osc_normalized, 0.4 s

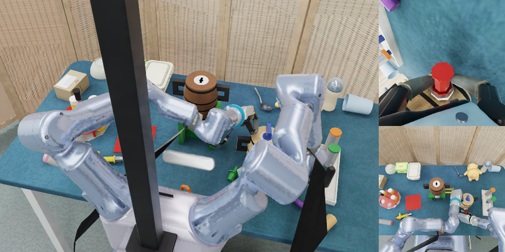R 329 -235 30, 65 -41 -64, -13 77 -62, 19, tips 3 77 130, 5 121 137, -7 87 84, -25 86 81, -44 91 80. L 426 -186 143, -12 -60 -79, 99 3 -16, 0, tips -1 83 130, 1 108 139, 11 83 87, 29 84 82, 48 90 80. Camera -438 -171 1050, 67 17 -72, 24 -97 0

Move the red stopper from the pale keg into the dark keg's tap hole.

[-0.209, -0.033, 0.006, 0.000, 0.000, 0.000, 0.89, 0.000, 0.000, 0.000, 0.000, 0.000, 0.000, 0.000, 0.000, 0.000, 0.000, 0.000, 0.000, 0.000, 0.000, 0.000, 0.016, -0.011, 0.032, 0.000, 0.000, 0.000, 1.00, 0.000, 0.000, 0.000, 0.000, 0.000, 0.000, 0.000, 0.000, 0.000, 0.000, 0.000, 0.000, 0.000, 0.000, 0.000]
